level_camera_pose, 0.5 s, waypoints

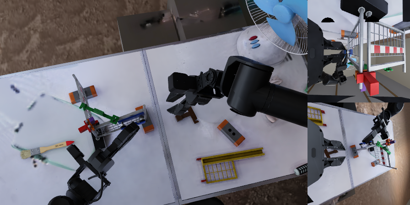R 59 997 347, -47 88 -1, -5 -2 100, 27. L -63 999 269, 67 0 74, -1 -100 0, 14. Camera 1112, 0 94 34, 100 0 0
R515749337453588499495498600027 L484750317567500574499400500014

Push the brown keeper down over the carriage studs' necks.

L484750318566499575499400500012
